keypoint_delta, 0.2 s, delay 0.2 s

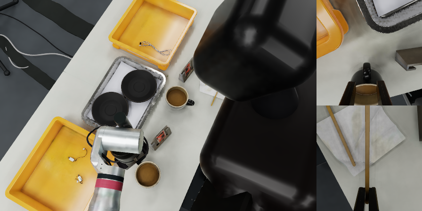R 306 908 488, -13 99 -11, -66 0 75, 4. L -86 863 84, 9 99 -10, 79 -1 61, 31. Camera 959, 0 95 31, 100 0 0

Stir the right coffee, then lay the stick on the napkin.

R505527501498500501503500494 L500500500504500503497500497
